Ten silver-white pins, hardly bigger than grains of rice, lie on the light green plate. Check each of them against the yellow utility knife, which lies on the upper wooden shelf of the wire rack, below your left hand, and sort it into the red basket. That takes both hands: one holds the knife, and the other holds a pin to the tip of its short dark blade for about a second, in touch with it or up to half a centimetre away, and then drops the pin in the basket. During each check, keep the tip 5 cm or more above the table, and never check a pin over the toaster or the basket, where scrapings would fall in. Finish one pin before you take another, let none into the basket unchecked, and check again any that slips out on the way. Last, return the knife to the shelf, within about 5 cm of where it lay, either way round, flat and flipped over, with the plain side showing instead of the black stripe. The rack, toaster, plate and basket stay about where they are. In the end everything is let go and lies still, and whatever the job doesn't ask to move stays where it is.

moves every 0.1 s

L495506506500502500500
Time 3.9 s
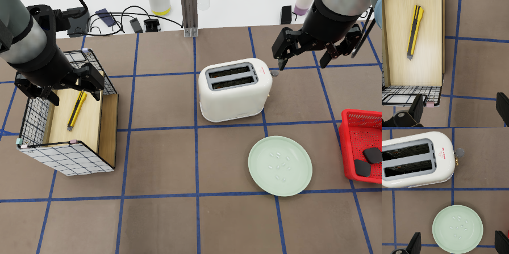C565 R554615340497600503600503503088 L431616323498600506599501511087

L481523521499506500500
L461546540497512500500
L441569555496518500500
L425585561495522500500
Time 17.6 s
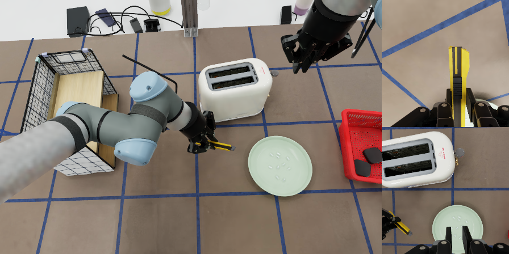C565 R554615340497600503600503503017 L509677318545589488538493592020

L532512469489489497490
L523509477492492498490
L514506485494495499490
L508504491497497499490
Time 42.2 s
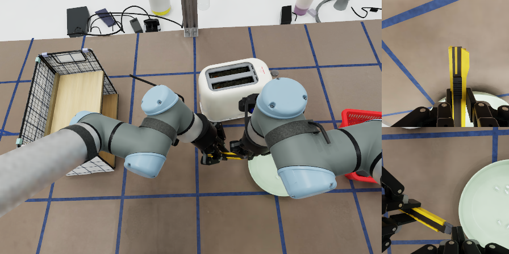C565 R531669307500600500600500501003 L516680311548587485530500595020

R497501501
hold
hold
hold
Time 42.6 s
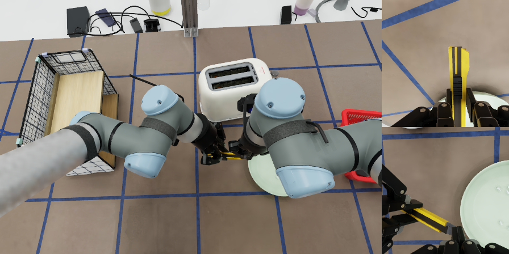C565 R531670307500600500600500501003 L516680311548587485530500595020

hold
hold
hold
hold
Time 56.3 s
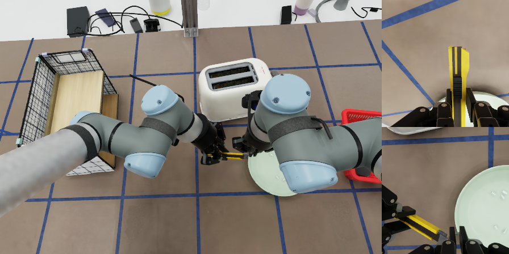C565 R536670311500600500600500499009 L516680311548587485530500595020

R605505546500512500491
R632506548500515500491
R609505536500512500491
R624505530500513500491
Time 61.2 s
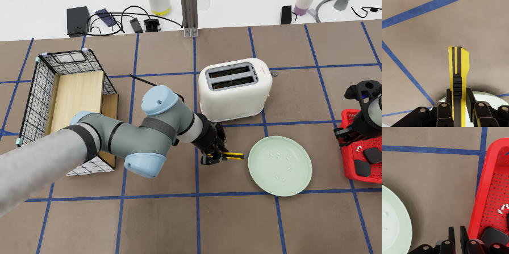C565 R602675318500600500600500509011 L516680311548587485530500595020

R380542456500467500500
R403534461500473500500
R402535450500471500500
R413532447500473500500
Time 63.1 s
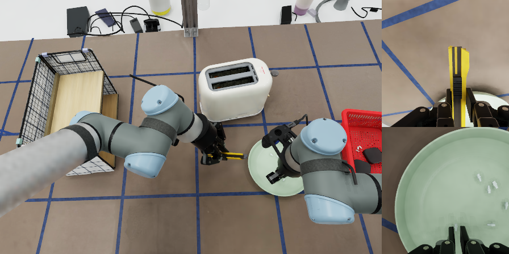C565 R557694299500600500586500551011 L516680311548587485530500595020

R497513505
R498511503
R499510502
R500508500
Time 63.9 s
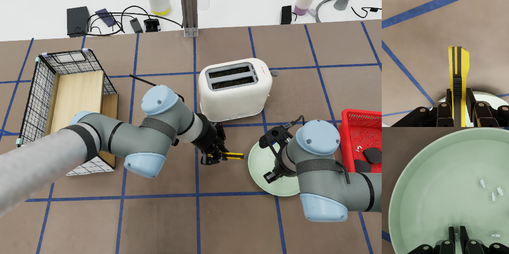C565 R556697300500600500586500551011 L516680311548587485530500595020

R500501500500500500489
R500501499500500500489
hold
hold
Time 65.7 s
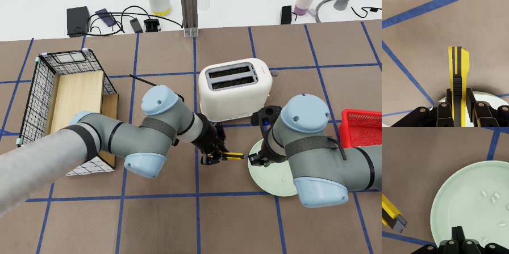C565 R543678305500600499597500523003 L516680311548587485530500595020

R465453513500520500497
R476467509500514500497
R486481505500508500497
R493490503500504500497
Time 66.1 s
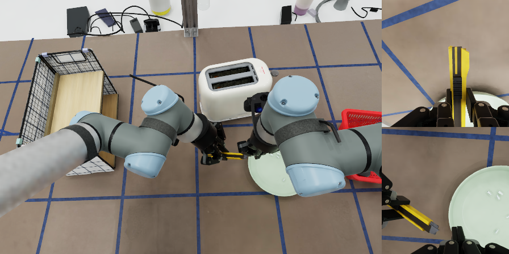C565 R537669308500600499600500510003 L516680311548587485530500595020

R497494502
R498497501
R499498501
hold
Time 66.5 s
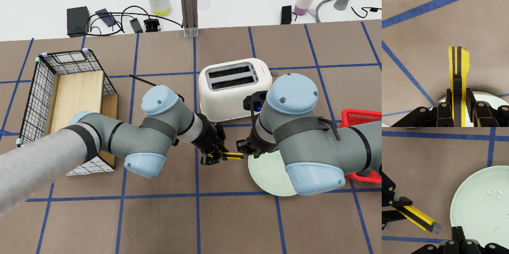C565 R536668308500600499600500508003 L516680311548587485530500595020

hold
R495500502501502500497
R486504505501506500497
R481506506501508500497
R483505506500507500497
R488504504500505500497
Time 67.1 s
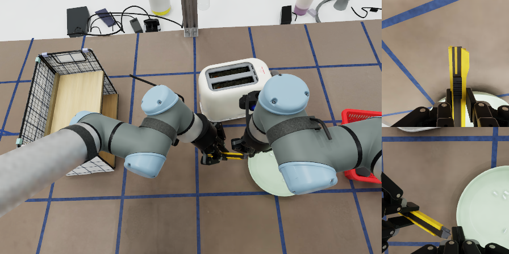C565 R532669309500600500600500503003 L516680311548587485530500595020

R493502503500503500497
R497501501
hold
hold
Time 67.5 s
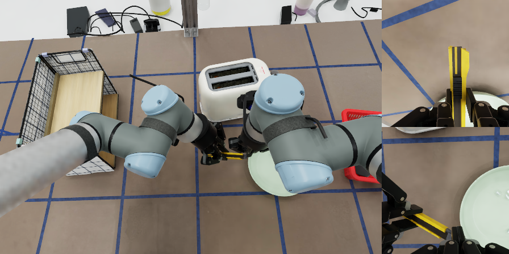C565 R531669309500600500600500501003 L516680311548587485530500595020

hold
hold
hold
hold
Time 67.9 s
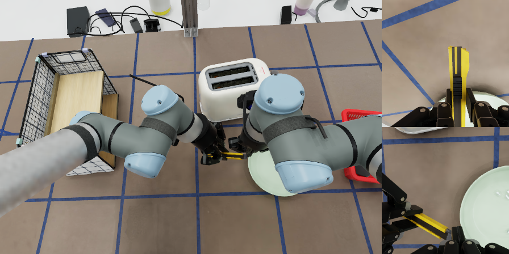C565 R531669310500600500600500501003 L516680311548587485530500595020

hold
hold
hold
hold
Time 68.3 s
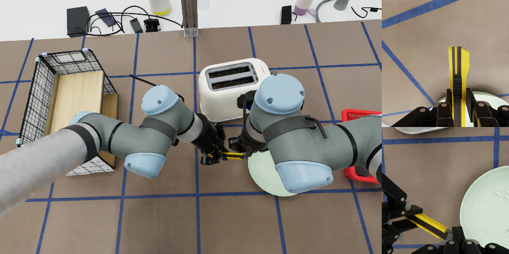C565 R531669310500600500600500501003 L516680311548587485530500595020

hold
R505501504
R521502513500503500497
R546503525500506500497
R576504537500509500497
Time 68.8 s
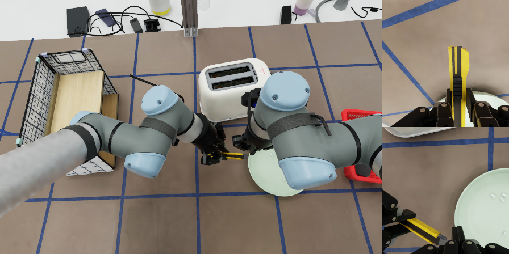C565 R534670311500600500600500500003 L516680311548587485530500595020

R606505544500512500497
R633506546500515500497
R610504535500512500497
R624504529500513500497
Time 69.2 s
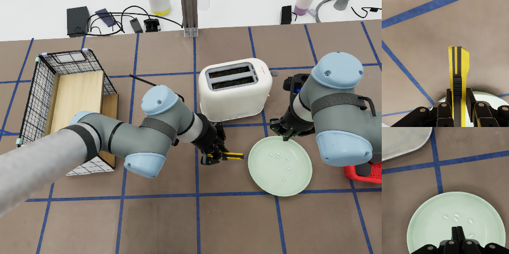C565 R562671322500600500599500488003 L516680311548587485530500595020

R635505519500514500497
R609504512500511500497
R621504504500512500497
R623504495500513500497
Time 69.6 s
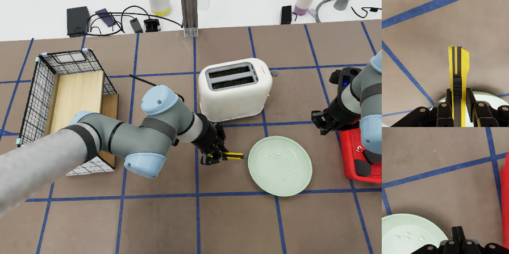C565 R591673326500600499598500478003 L516680311548587485530500595020

R625503488500513500497
R615503483501512500497
R591502483501509500497
R561501487501506500497
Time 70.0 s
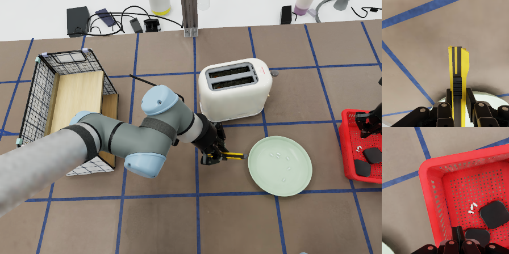C565 R616673323500600500595500470003 L516680311548587485530500595020

R536500492500504500497
R519500496
R509500498
R504499500
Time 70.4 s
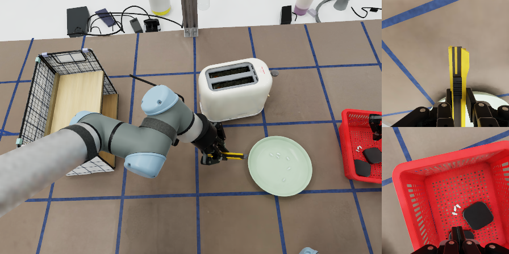C565 R625674321500600500594500467003 L516680311548587485530500595020

R502499500
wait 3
R501506500
R501512500
R501518500
R500522500
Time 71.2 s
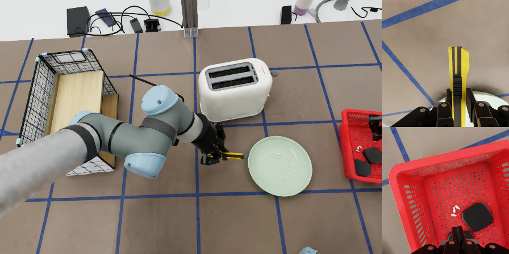C565 R625676321500600500594500466003 L516680311548587485530500595020

R500524500
R500525500
R500525499
R500525499
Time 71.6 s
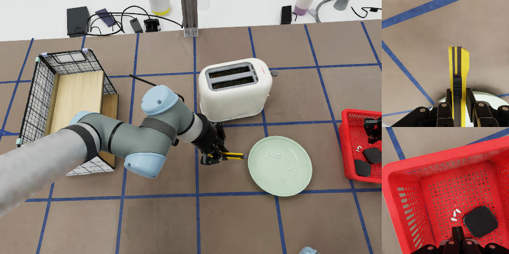C565 R625681322500600500594500466003 L516680311548587485530500595020

R500520499
R500520499500500500514
R499520499500500500508
R493495498500508500508
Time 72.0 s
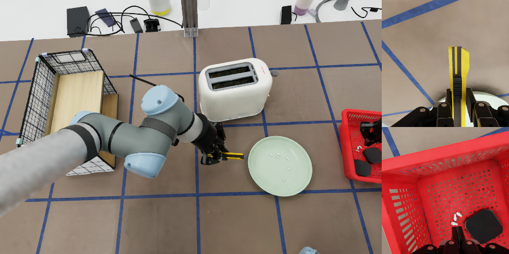C565 R625686321500600500594500466008 L516680311548587485530500595020

R487470496500516500508
R482446495500523500500
R478429494501528500500
R482441495501522500500
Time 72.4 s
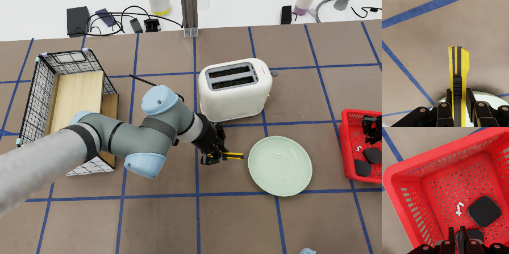C565 R622676320500600500587500451011 L516680311548587485530500595020

R487458496501516500500
R492475498500509500500
R495487499500504500500
R497494500
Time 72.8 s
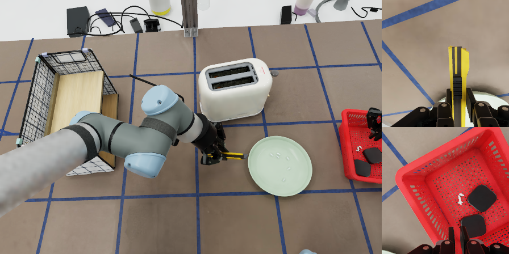C565 R619668320500600500582500442011 L516680311548587485530500595020

R498497500
hold
R496500500500501500500
R488504501500503500500
R475510501500506500500
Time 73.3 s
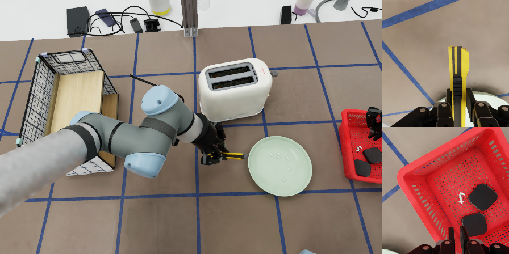C565 R618668320500600500581500441011 L516680311548587485530500595020

R459517500500509500500
R443524497500512500500
R429530494500515500500
R419535489500518500500
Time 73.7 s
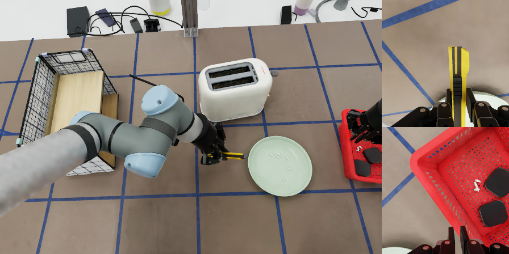C565 R608672320500600500576500435011 L516680311548587485530500595020

R413537483500519500500
R410538477500520500500
R411537471500521500500
R415535467500520500500
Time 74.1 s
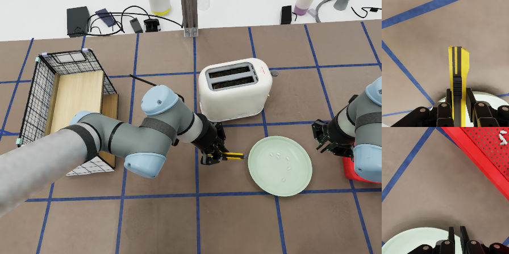C565 R585682315500600500563500422011 L516680311548587485530500595020

R423532464500519500500
R433528465500517500500
R446523468500514500500
R460517475500510500500
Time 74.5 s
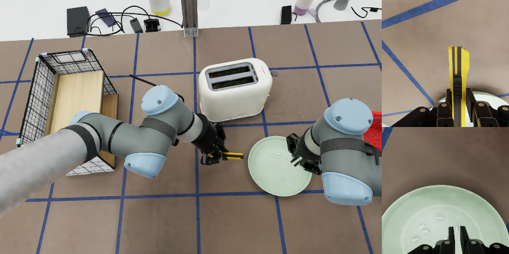C565 R568689307500600500551500414011 L516680311548587485530500595020

R475512483500507500500
R485507490500504500500
R492504495
R496502497
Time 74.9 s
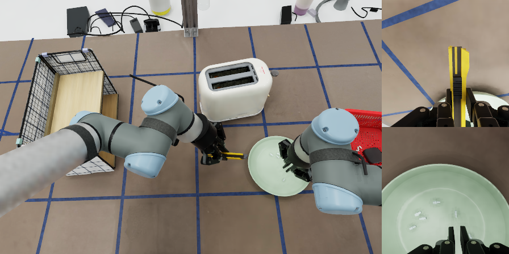C565 R563691304500600500547500412011 L516680311548587485530500595020

R498502498
R499501499
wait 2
R503506501
R507510503
R510514504
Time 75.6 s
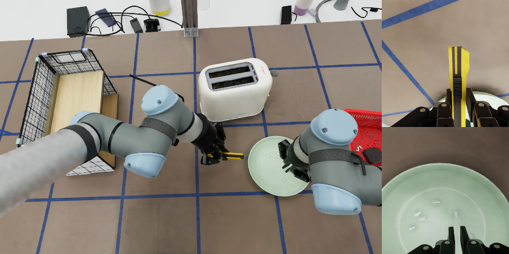C565 R564692304500600500547500412011 L516680311548587485530500595020

R510514504
R507514503
R505514502
R502512501
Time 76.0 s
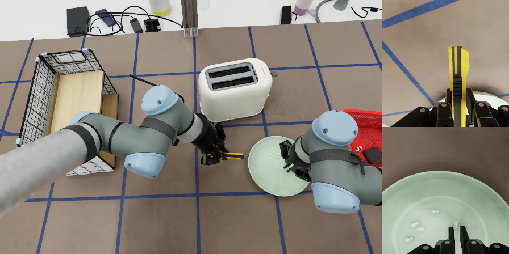C565 R565695305500600500547500412011 L516680311548587485530500595020

R501511500
R501509500
R500507500
R500505500
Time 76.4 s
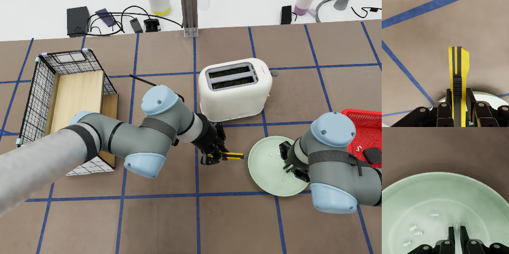C565 R566697305500600500547500412011 L516680311548587485530500595020

R500503499
R500502499500500500489
R500501499500500500489
R500501499500500500489
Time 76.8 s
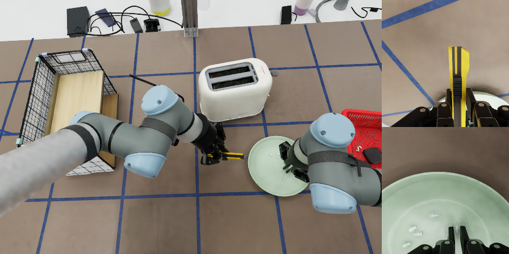C565 R566697305500600500547500412007 L516680311548587485530500595020

hold
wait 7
R488483500500493500497
R475467500500487500497
R459453501500480500497
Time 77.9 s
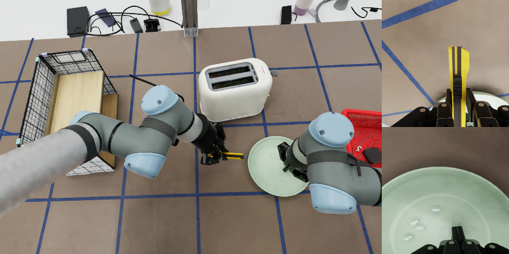C565 R563695305500600500551500414003 L516680311548587485530500595020

R448444502500477500497
R440441502500475500497
R436440501500474500497
R434439501500474500497
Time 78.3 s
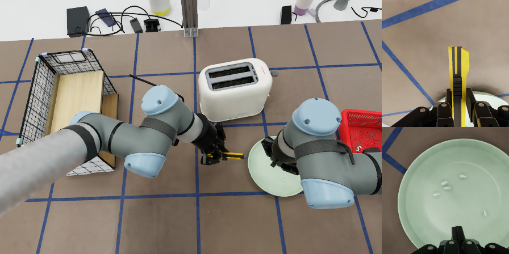C565 R550681305500600500567500426003 L516680311548587485530500595020

R432439501500473500497
R448453500500480500497
R464467500500486500497
R480481500501492500497
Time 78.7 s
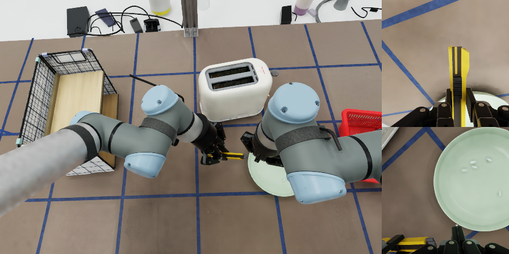C565 R537670305500600499579500439003 L516680311548587485530500595020

R490489500501496500497
R495494500
R498496500
R499497500
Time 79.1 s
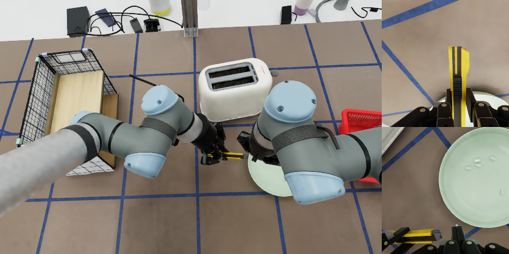C565 R535669305500600500580500441003 L516680311548587485530500595020

R499498500
R499498500
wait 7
R498501501500495500497
R491504503500483500497
R485506505500472500497
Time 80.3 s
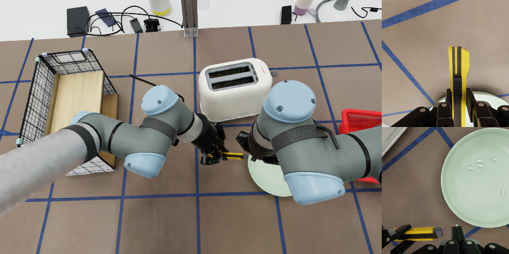C565 R534668305500600500583500445003 L516680311548587485530500595020

R483507505500469500497
R487506504500475500497
R491504503500484500497
R495503501499491500497
